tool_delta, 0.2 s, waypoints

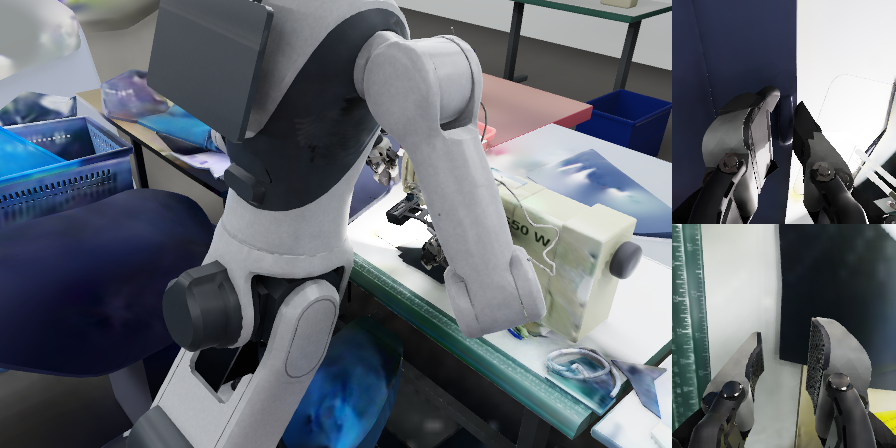R 203 740 1075, -13 86 49, 72 -26 65, 28. L 148 724 1429, 47 88 1, 75 -40 -53, 8. Camera 796, 0 52 86, 100 0 0

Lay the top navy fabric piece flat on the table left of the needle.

R500500500500500500500 L472516504489496506492
